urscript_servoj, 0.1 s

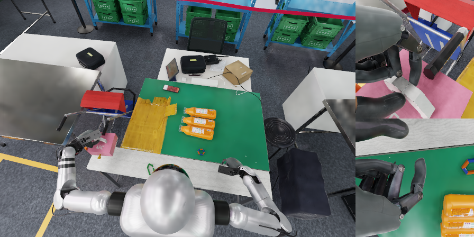R joints 4 -58 13 -111 9 20 1, 315 -328 173, 7 47 -88, 91 32 25, 29, tips 18 103 119, 9 131 139, -4 97 79, -24 102 82, -45 98 76. L joints -6 56 20 -89 7 -47 7, 390 507 279, 26 -49 -84, -96 1 -30, 14, tips 6 -110 110, -3 -125 139, -11 -95 78, -31 -98 78, -52 -94 71. Camera -85 -23 1341, 54 2 -84, 8 -100 3
servoj([0.0783, -1.0101, 0.2256, -1.9426, 0.1655, 0.3577, 0.0115]) # right
rq_move(185) # right
set_thumb([0.018, 0.103, 0.119]) # right
set_index([0.009, 0.131, 0.139]) # right
set_middle([-0.004, 0.097, 0.079]) # right
set_ring([-0.024, 0.102, 0.082]) # right
set_little([-0.045, 0.098, 0.076]) # right
servoj([-0.1033, 0.9704, 0.3443, -1.5519, 0.1285, -0.8117, 0.1246]) # left
rq_move(220) # left
set_thumb([0.006, -0.110, 0.110]) # left
set_index([-0.003, -0.125, 0.139]) # left
set_middle([-0.011, -0.095, 0.078]) # left
set_ring([-0.031, -0.098, 0.078]) # left
set_little([-0.052, -0.094, 0.071]) # left

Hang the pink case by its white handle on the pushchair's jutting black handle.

rq_move(177) # right
set_thumb([0.018, 0.103, 0.118]) # right
set_index([0.009, 0.130, 0.139]) # right
servoj([-0.1545, 0.9708, 0.3000, -1.5249, 0.1165, -0.8068, 0.1197]) # left
rq_move(255) # left
